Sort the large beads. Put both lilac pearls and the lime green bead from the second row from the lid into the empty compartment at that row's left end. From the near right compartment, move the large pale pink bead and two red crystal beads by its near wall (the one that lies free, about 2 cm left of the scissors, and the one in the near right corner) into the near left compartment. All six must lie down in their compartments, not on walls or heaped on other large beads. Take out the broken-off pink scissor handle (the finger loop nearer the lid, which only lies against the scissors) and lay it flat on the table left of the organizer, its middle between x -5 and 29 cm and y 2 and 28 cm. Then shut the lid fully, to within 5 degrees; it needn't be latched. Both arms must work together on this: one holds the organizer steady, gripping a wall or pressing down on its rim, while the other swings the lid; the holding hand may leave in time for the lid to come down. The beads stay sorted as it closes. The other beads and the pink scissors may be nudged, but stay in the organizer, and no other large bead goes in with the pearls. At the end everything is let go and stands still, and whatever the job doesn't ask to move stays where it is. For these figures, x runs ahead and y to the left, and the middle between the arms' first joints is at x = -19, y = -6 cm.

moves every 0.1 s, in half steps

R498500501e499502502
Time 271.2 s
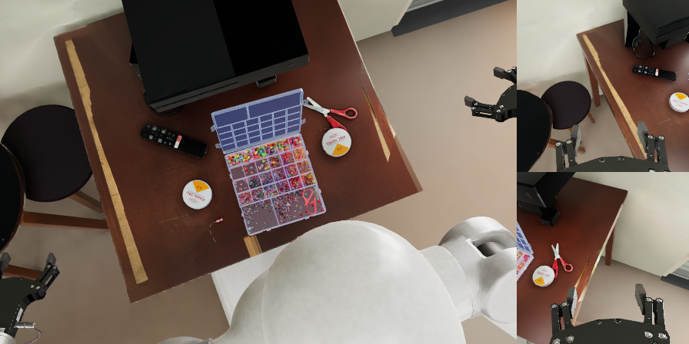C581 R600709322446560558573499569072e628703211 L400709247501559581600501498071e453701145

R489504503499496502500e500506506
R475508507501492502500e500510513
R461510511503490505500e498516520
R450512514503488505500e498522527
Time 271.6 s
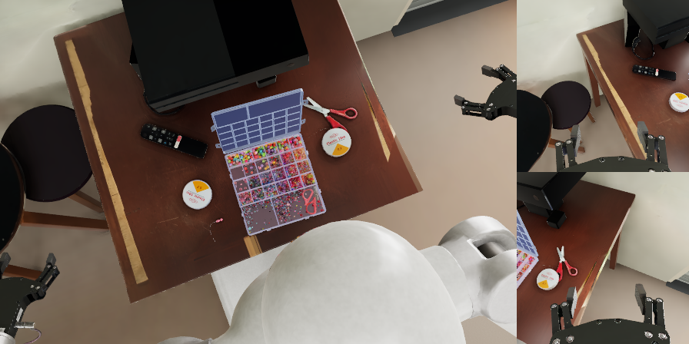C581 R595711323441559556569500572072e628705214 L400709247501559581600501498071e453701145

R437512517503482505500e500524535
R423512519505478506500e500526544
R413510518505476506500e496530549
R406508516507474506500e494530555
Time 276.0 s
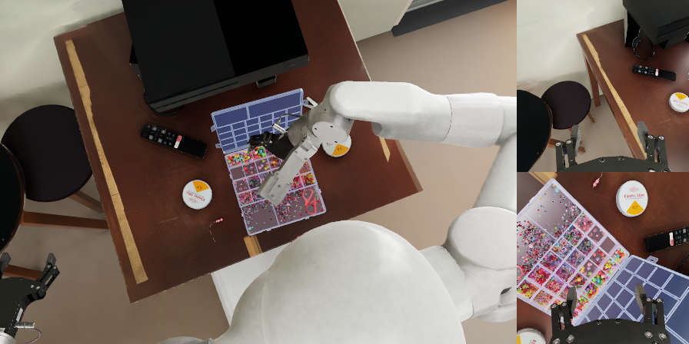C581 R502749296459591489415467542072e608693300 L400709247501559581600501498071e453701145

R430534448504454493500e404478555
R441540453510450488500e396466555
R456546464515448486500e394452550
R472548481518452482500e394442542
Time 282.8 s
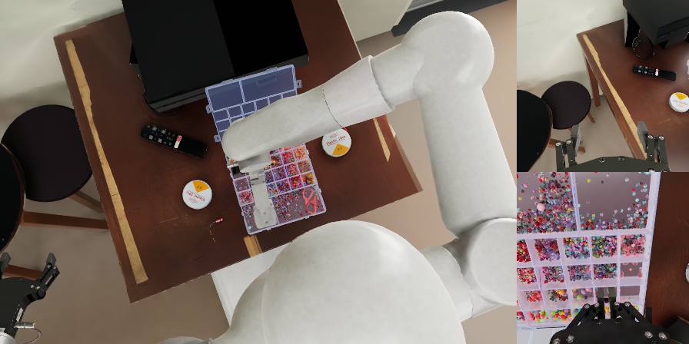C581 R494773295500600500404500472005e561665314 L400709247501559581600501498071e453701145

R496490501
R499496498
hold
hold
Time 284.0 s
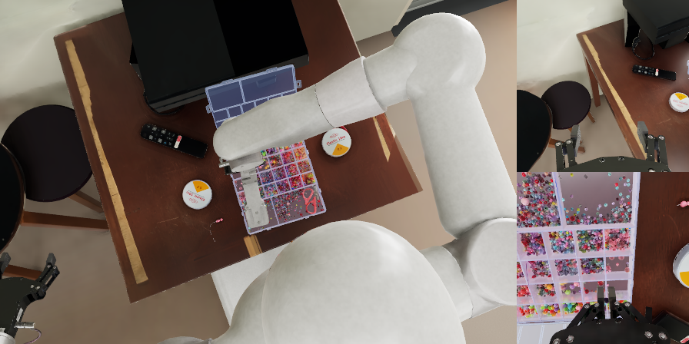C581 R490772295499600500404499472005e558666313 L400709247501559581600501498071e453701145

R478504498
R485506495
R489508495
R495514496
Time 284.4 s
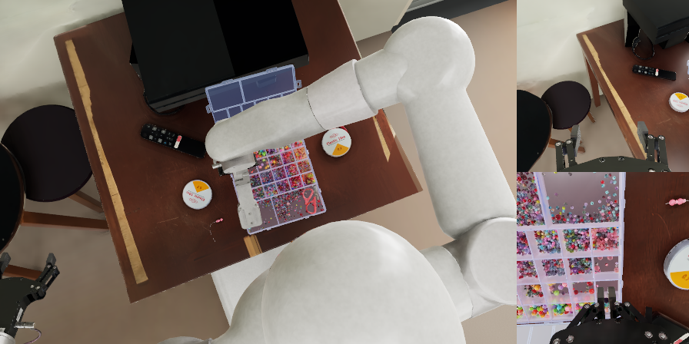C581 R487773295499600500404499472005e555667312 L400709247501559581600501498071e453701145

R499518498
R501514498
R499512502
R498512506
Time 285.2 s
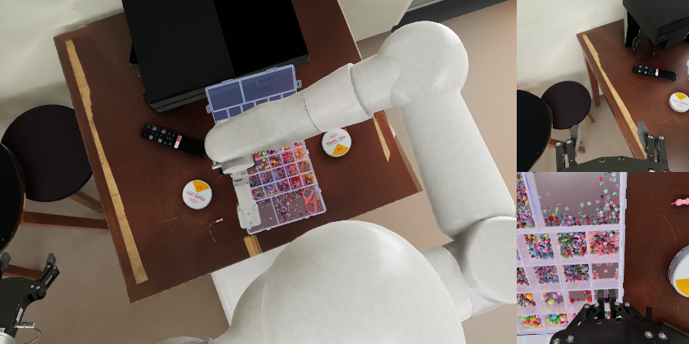C581 R486777295499600500404499472006e554669312 L400709247501559581600501498071e453701145

R500504500501502498506
hold
hold
hold
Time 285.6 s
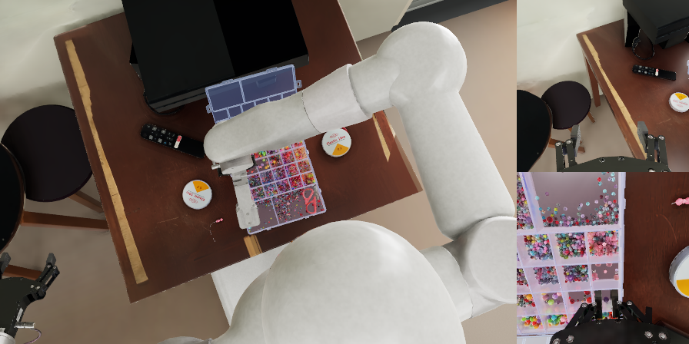C581 R486778295500600500404500472010e553669312 L400709247501559581600501498071e453701145

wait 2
R502492501
R502480501
R501472498499500502490
R499470498499500502491
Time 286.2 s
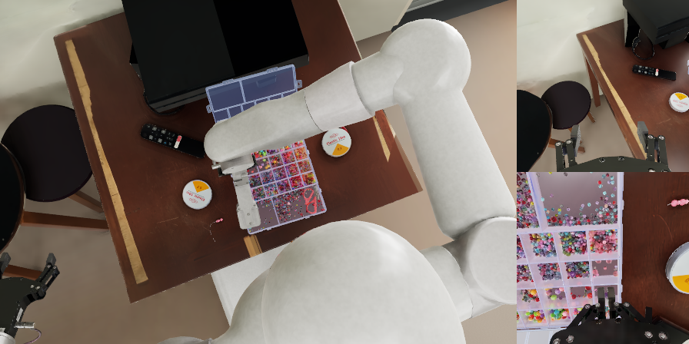C581 R487775295500600500404500472004e554668312 L400709247501559581600501498071e453701145

R499482498
R498492501
hold
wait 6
R530496513e525490507
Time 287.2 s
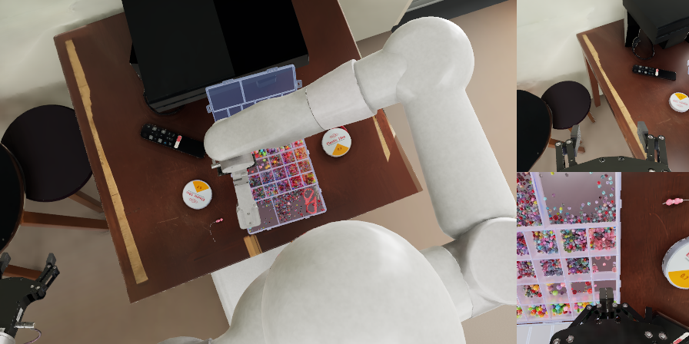C581 R488773295499600500404499472000e556666313 L400709247501559581600501498071e453701145

R586490534e576474518
R601488540e590470518
R556492523e552484509
R513498506
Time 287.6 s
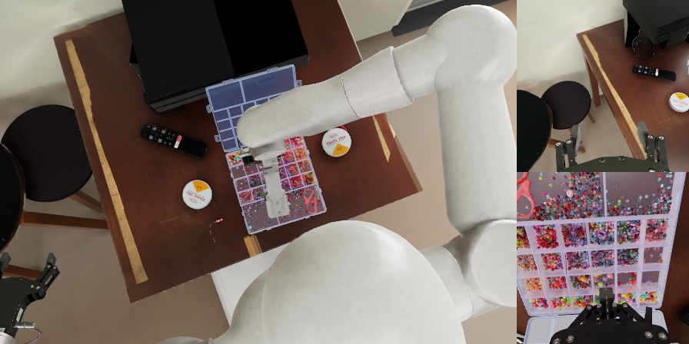C581 R501771300500600500404499473000e568662315 L400709247501559581600501498071e453701145

hold
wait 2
R503512497
R504520493
R504524493
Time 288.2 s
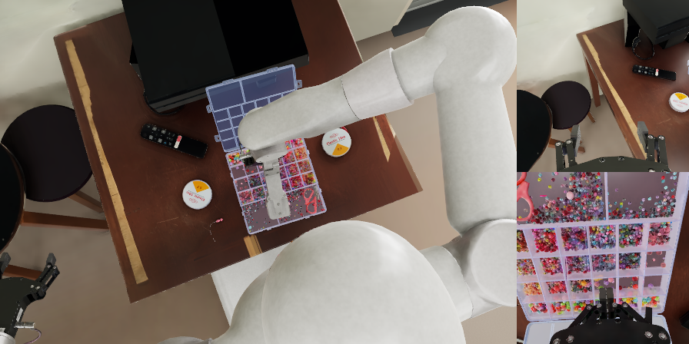C581 R501773299499600500404499472000e568663315 L400709247501559581600501498071e453701145

R501524496
R499516502501500498514
R501508504501500498511
R501506504500500500508
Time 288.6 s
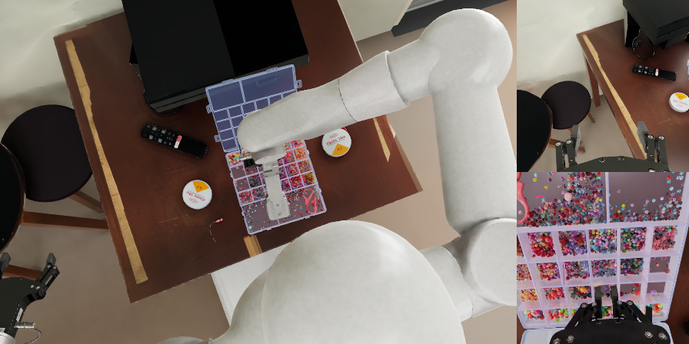C581 R501775299500600500404500472011e567665315 L400709247501559581600501498071e453701145

R501506502
R499508502
R499512502
R500510500
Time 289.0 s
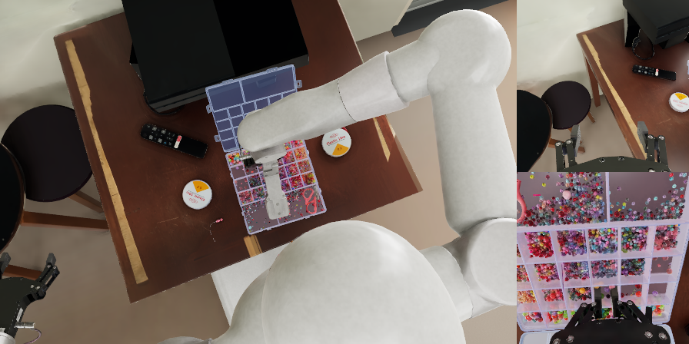C581 R501777300499600500404499472011e567666315 L400709247501559581600501498071e453701145

R502506499
R504506495
R505506491
R503506488
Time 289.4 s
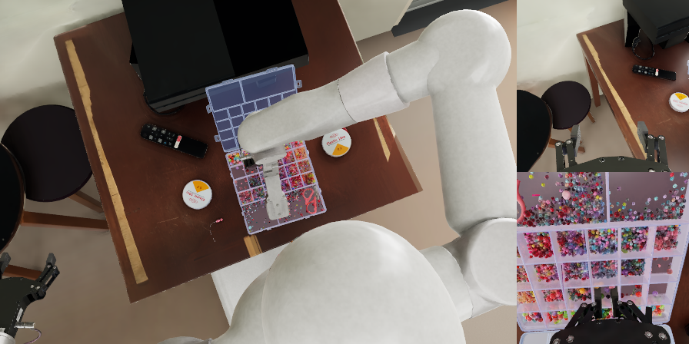C581 R501777300499600501404499472011e567666315 L400709247501559581600501498071e453701145

R505506485
R506506485
R506506487
R505496491
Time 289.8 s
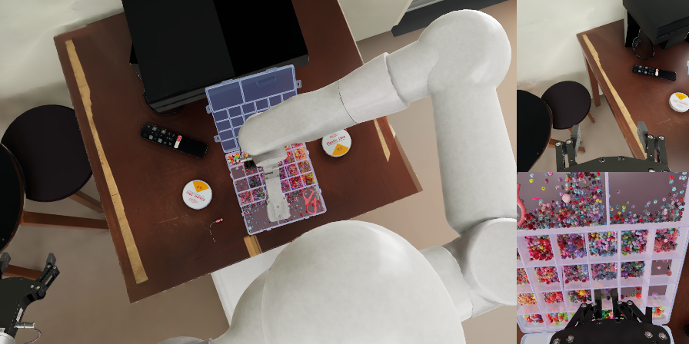C581 R501777299499600501404499472011e567666315 L400709247501559581600501498071e453701145

R505488491
R502488501
R497492510
R497500512
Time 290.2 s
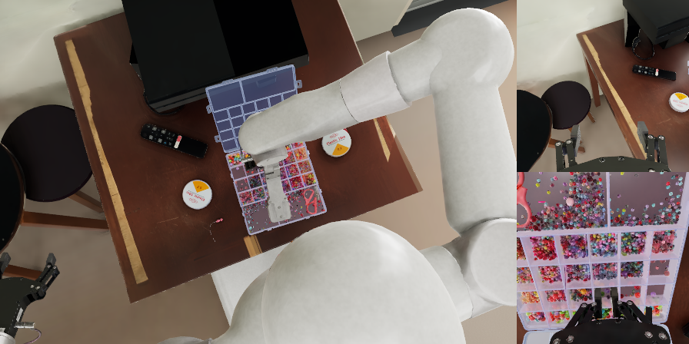C581 R502775298500600500404500472011e567665315 L400709247501559581600501498071e453701145

R497504512
R498510508
R499514504
R500512500
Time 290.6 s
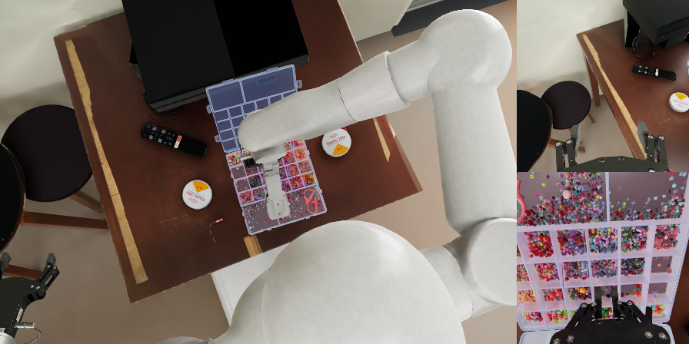C581 R501777300499600500404499472011e567666315 L400709247501559581600501498071e453701145

R500506500
R500508500500500500490
R500510500500500500490
R502508501
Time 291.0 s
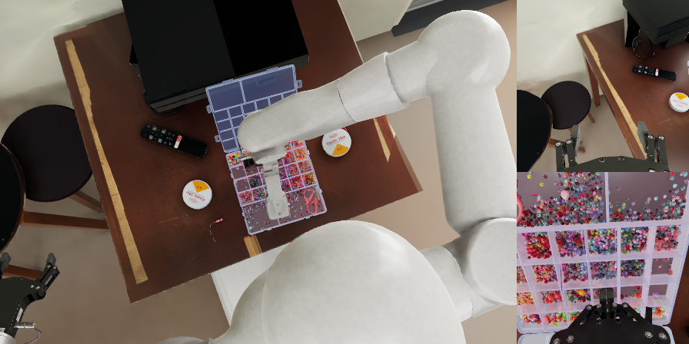C581 R501777300499600500404499472000e567666315 L400709247501559581600501498071e453701145

R502504501
R502498501
R502492501
R502482499
R501472498
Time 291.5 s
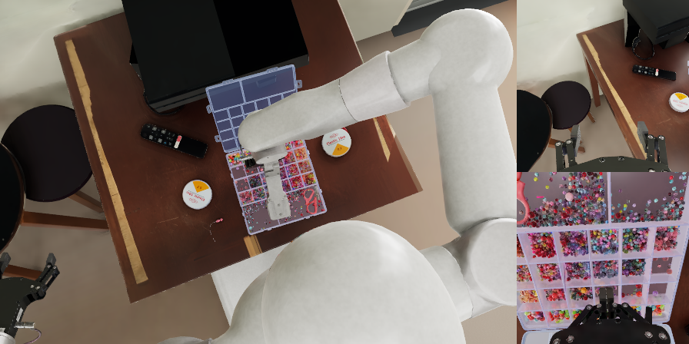C581 R502775299500600500404500472000e567665315 L400709247501559581600501498071e453701145

R498478499
R496480505
R497478510
R495484509
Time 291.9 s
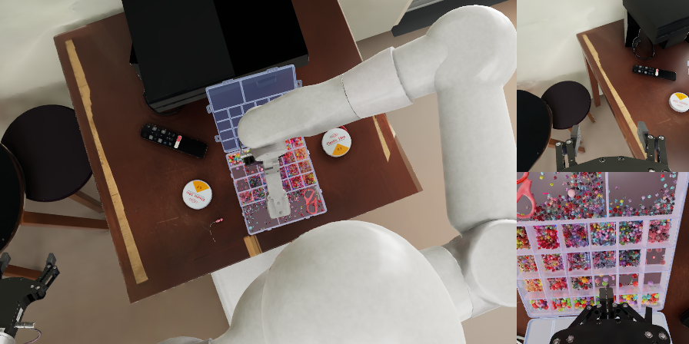C581 R501771300500600500404499472000e568663315 L400709247501559581600501498071e453701145

R496494505
hold
hold
R501508496
R503518490
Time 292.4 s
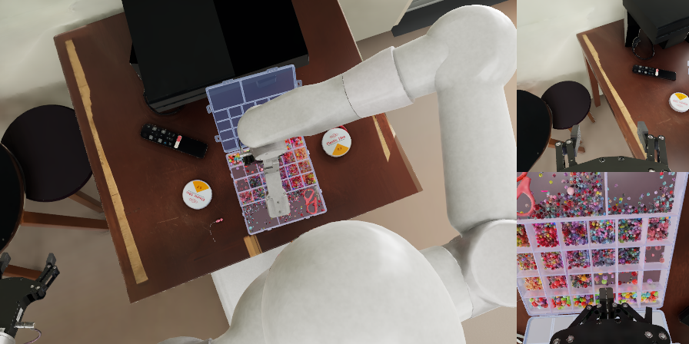C581 R501772300499600500404499472000e568663315 L400709247501559581600501498071e453701145

R503518488
R502518492
R501520498
R501516502501500498514
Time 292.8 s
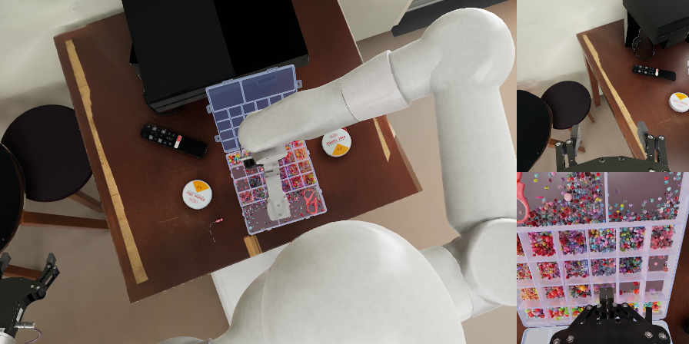C581 R501775299499600500404499472001e567665315 L400709247501559581600501498071e453701145

R501508504501500498511
R499506502500500500508
R502506501
R502510501
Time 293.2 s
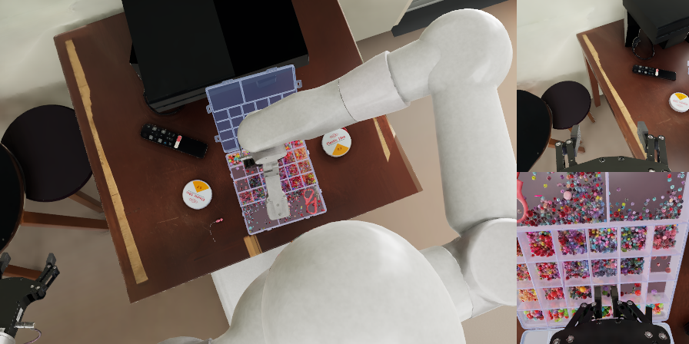C581 R501776300499600500404499472011e567665315 L400709247501559581600501498071e453701145

R502512501
R502512501
R500510500
R500508500500500500490
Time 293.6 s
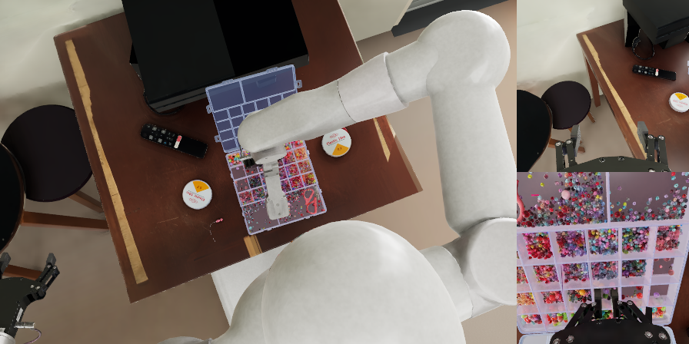C581 R501777300499600500404499472008e566666315 L400709247501559581600501498071e453701145

R501506498500500500490
R502506499
R502504501
R502492499
R502480499
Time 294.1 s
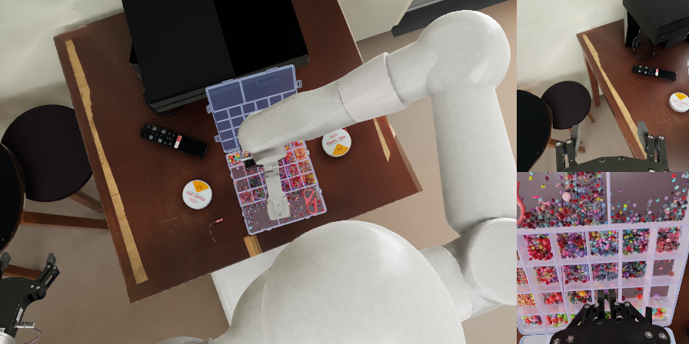C581 R502777299500600500404500472005e567666315 L400709247501559581600501498071e453701145

R501472498
R498470499
R498478499
R498488501
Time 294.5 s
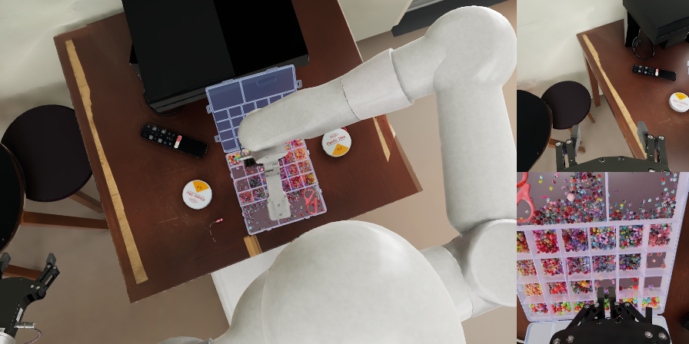C581 R501772299500600500404500472005e568663315 L400709247501559581600501498071e453701145

R499496502
hold
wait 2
R471502491e472506496
R417504471e421522485
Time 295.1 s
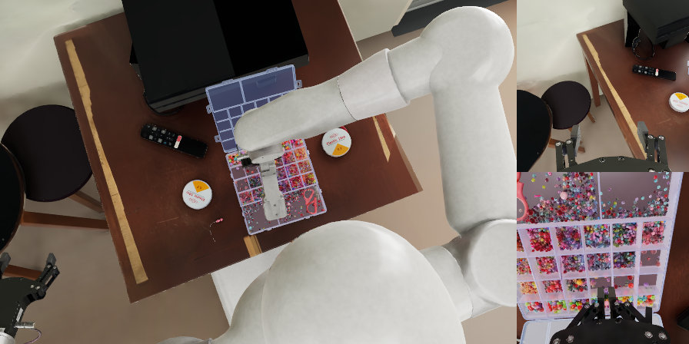C581 R497772298500600500404500473005e565663315 L400709247501559581600501498071e453701145

R400504458e408526479
R441502466e446518486
R485502487
hold
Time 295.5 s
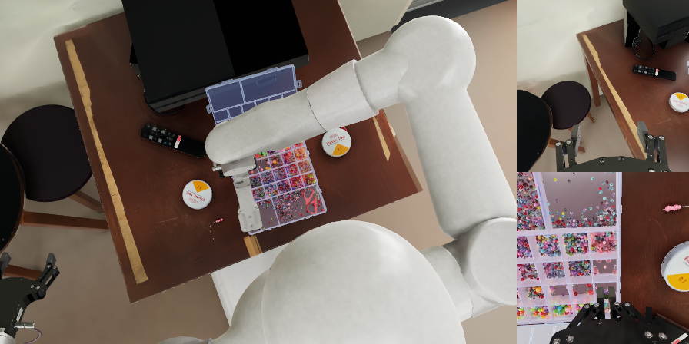C581 R487772293499600500404499472005e555666312 L400709247501559581600501498071e453701145

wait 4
R500512500
R500520500
R501520498
R503514497
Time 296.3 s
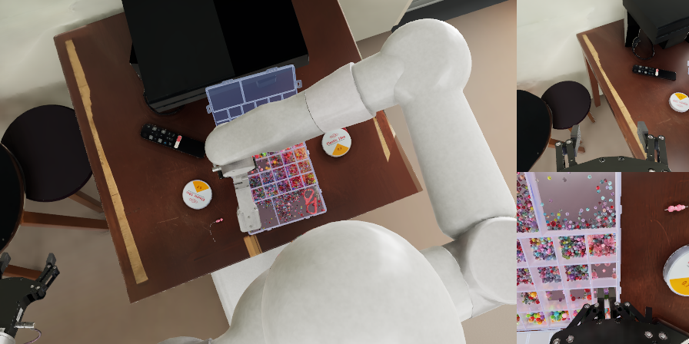C581 R487775293499600500404499472005e554668312 L400709247501559581600501498071e453701145

R503512497
R502514499
R502516499
R502510499500498500514
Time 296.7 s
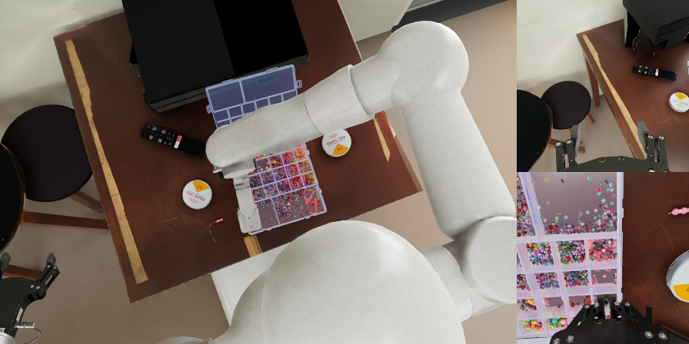C581 R487777293499600500404499472006e554669312 L400709247501559581600501498071e453701145

R502504499500498500506
hold
hold
hold
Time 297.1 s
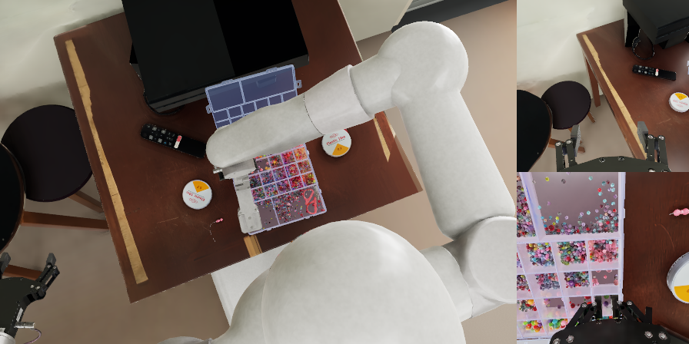C581 R487778293499600500404499472010e554669312 L400709247501559581600501498071e453701145

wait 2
R500490500
R500480500
R499476502500502500490
R498476506500502500490
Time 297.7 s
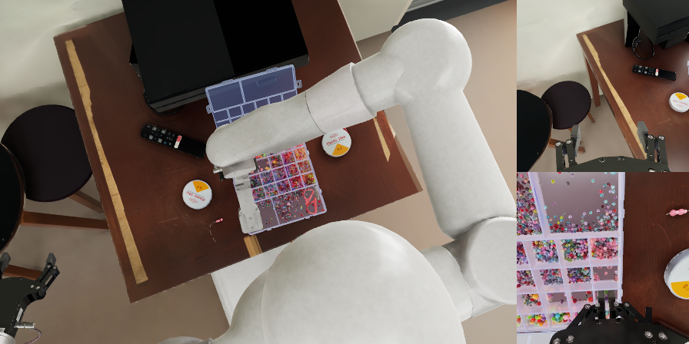C581 R487774293500600500404500472002e554668312 L400709247501559581600501498071e453701145

R498472506
R498468501
R498480501
R498492501
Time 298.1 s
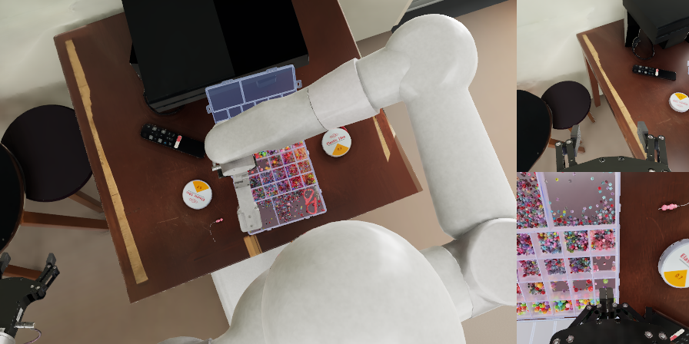C581 R487770293499600500404499472000e555665313 L400709247501559581600501498071e453701145

hold
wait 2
R508500500498504499500e508500502
R529504502492514498500e529502509
R556508502486528498500e559506513
